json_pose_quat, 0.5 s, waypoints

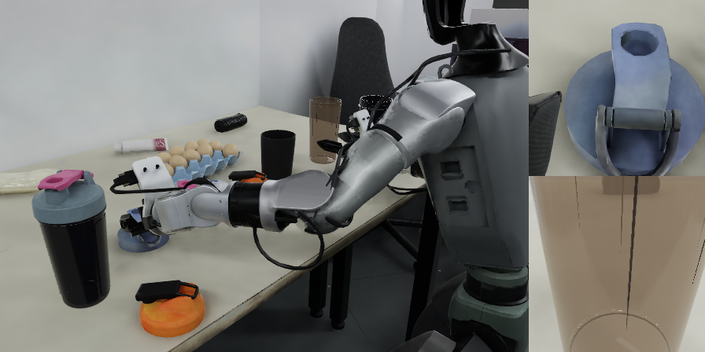R 399 -226 63, 100 -1 0, -1 -100 0, 82. L 383 339 63, 89 -20 -42, -21 -98 2, 69. Camera -230 706 411, 63 -68 -37, -73 -68 0
{"right": {"position": [0.399, -0.226, 0.063], "rotation": [0.004, 0.707, -0.004, 0.708], "gripper": 0.082}, "left": {"position": [0.383, 0.339, 0.063], "rotation": [0.066, 0.838, -0.082, 0.536], "gripper": 0.069}}

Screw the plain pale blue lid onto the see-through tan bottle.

{"right": {"position": [0.437, -0.229, 0.056], "rotation": [0.003, 0.712, -0.008, 0.702]}, "left": {"position": [0.407, 0.332, 0.040], "rotation": [0.069, 0.842, -0.094, 0.527], "gripper": 0.063}}
